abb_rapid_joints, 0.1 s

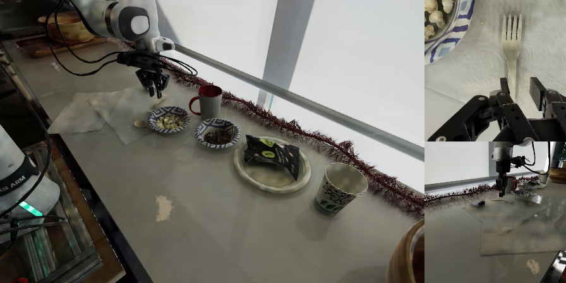R joints 7 12 10 -135 -5 146 -4, 487 157 51, -1 -1 -100, -44 90 0, 30. Camera 140 -544 480, 51 54 -67, 74 -67 2
MoveAbsJ [7.3,12.0,10.1,-135.0,-5.0,146.4,-4.0], vmax, fine, tool0;
g_MoveTo 30.5;

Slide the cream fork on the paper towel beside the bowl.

MoveAbsJ [7.0,13.8,9.9,-134.0,-5.4,147.5,-4.7], vmax, fine, tool0;
